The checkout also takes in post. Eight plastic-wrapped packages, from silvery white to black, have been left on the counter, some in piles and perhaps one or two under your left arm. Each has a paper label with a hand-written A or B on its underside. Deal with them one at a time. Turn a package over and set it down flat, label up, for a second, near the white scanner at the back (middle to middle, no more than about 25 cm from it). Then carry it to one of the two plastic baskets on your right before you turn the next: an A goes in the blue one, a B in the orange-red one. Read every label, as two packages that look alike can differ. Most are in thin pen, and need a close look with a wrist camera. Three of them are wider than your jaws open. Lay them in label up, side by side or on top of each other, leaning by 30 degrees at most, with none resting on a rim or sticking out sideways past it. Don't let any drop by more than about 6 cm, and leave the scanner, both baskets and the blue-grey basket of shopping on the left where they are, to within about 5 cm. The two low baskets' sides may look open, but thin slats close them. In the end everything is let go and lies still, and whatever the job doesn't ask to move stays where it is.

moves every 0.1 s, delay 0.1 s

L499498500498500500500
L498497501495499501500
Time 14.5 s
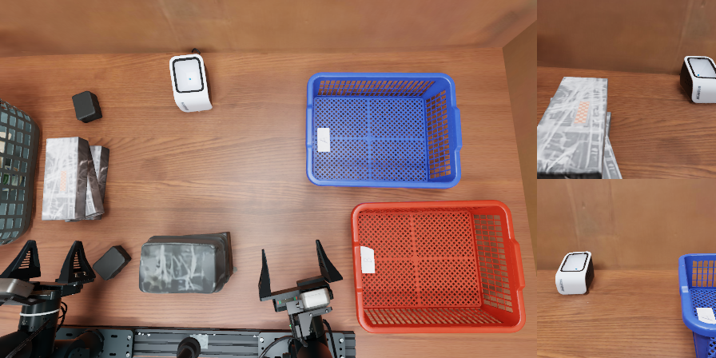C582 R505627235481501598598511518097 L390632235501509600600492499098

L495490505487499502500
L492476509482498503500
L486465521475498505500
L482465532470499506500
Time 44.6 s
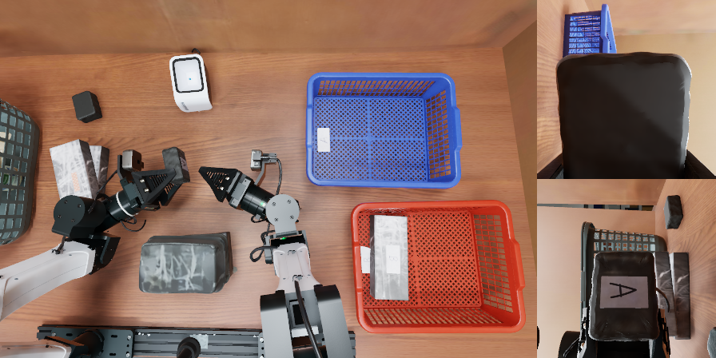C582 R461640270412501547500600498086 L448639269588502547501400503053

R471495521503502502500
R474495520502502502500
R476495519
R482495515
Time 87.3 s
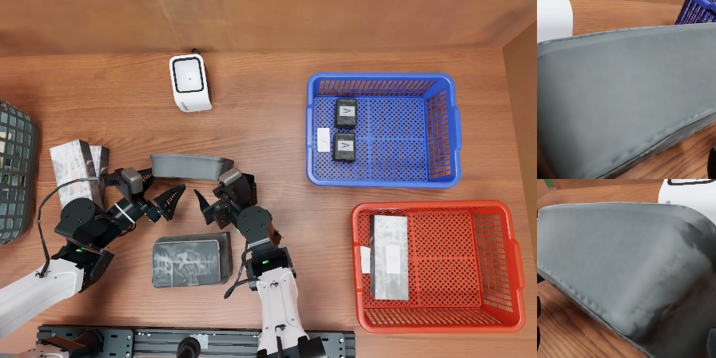C582 R462653268434532568575533557086 L439654270564535569577466446086

R491520493500493499500 L516514483501511500500
R493514494500493499500 L515507484501511500500
R500511495499493499500 L508506485500511500500
R506508497499493500500 L500504486500510499500
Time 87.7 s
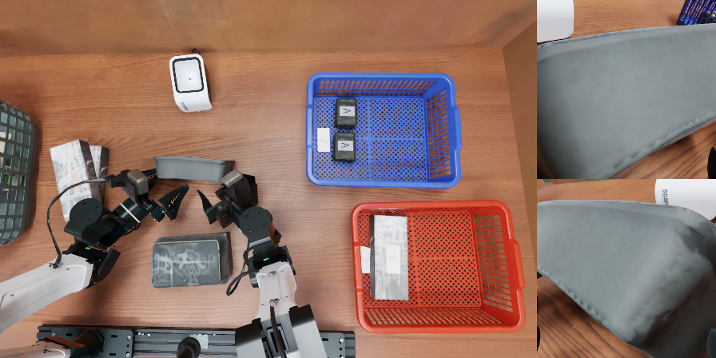C582 R462658268435532569576531558086 L439659270564534569576468444086

R514506500499493500500 L489503489500509499500
R521506503499494499500 L479503494500507500500
R525501506496496499500 L476500497496505501500
R524493510494498498500 L476493500493503501500
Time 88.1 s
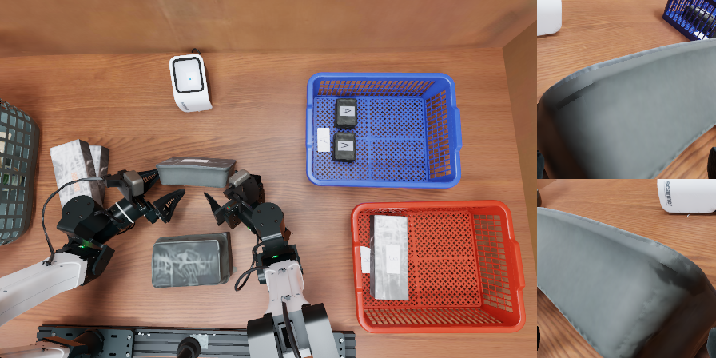C582 R467660267431534564572535560086 L436661268570535562571465439086

R516474514489499499500 L484472505490502500500
R509456520488499500500 L490454512488501499500
R506450524483500501500 L494449516483500498500
R505453525478501500500 L494453518478499498500
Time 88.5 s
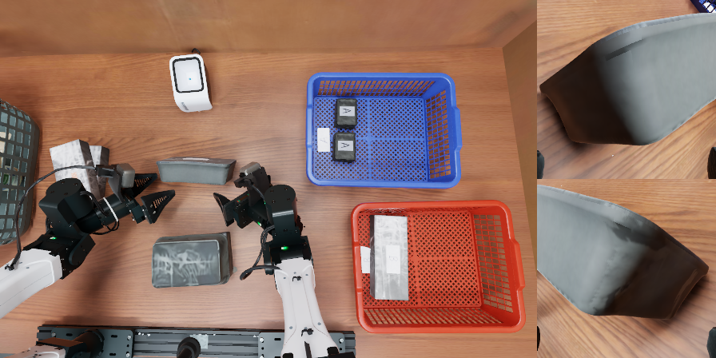C582 R471659266430551550571549550086 L432659267571552548571451449086

R506461526472501500500 L493462519471498498500
R506466528469502500500 L492467521468498497500
R506479531465502501500 L493480523464497497500
R506493529460502500500 L493492522461497497500
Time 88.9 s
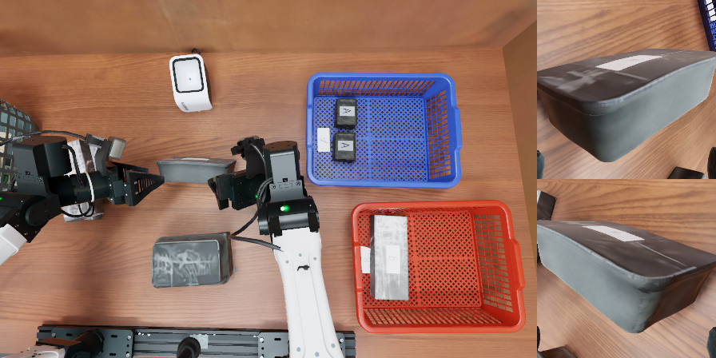C582 R472647269430567525572565526086 L431647270570568522571435474086

R505503529461502500500 L495501522462497497500
R504508531465502500500 L495506524464498497500
R504510527475502501500 L495508520473498498500
R505512523484502501500 L495509517483498498500
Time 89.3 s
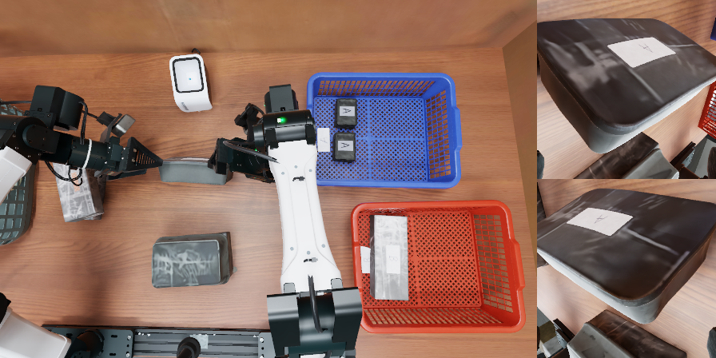C582 R472646274431571489572569490086 L431647275569571487572432509086

R506508515493501501500 L495505511492498498500
R506506512 L495501509498498498500
R507505509 L495501505
R507506507 L494502503
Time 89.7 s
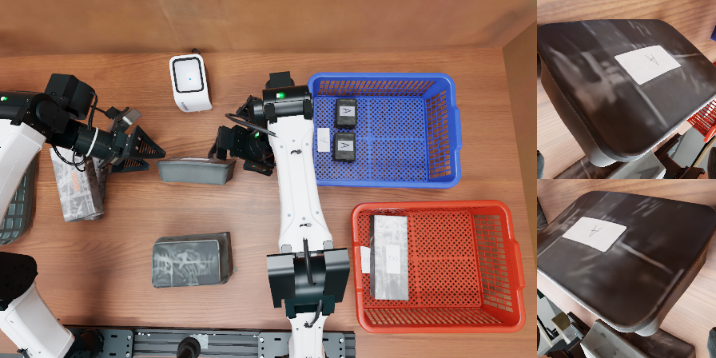C582 R471647277430569483571568482086 L431648278570569480572432517086

R508508507 L494503503
R508508507 L494504503
R506507505 L495504502
R503504503 L497503501
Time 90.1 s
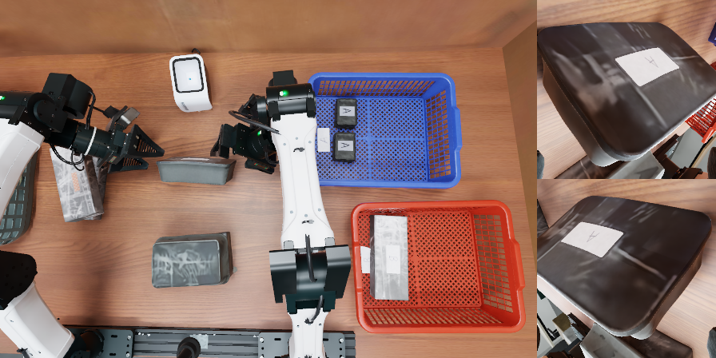C582 R473648278430569483571568482086 L430648278570568480571432517086

hold
hold
hold
hold
